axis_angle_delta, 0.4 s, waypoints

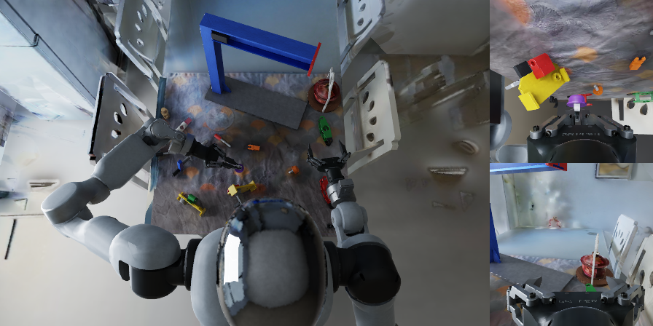R 423 -230 161, 95 13 -27, 14 -99 1, 102. L 341 71 109, -24 -87 -43, 97 -25 -2, 10. Camera -8 28 1217, 31 1 -95, 2 -100 -1

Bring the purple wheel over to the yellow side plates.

left position: 0.1 -6.8 -4.3; rotation: 0.27 -0.11 -0.96 13.3; gripper: 0.0
